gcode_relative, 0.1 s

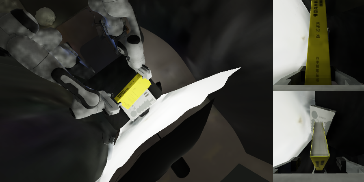R 548 -75 278, 20 76 -62, -86 -17 -49, 78. L 507 157 258, 52 -17 -84, -85 -18 -49, 41. Camera 637 26 1209, -6 5 -100, 58 82 0

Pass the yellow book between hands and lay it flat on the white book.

T1 G91 G1 X0.5 Y1.8 Z-1.7
T2 G91 G1 X-0.3 Y0.3 Z0.0 A0.0 B0.0 C0.0 S0.0
